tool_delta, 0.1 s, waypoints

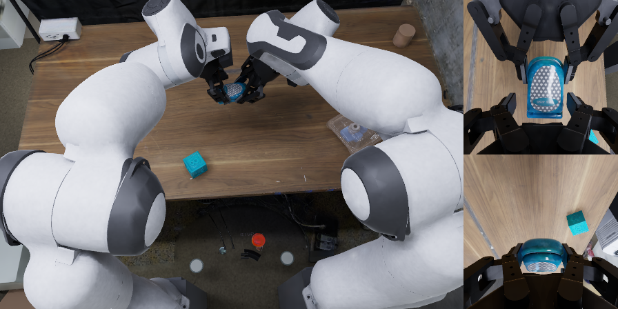R 7 847 567, -57 82 -5, 7 -1 -100, 49. L -36 835 570, 38 93 2, 9 -1 -100, 67. Camera 1085, -2 91 40, 100 2 0

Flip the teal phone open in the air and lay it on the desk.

R500500499500499499460 L500505502500501502499
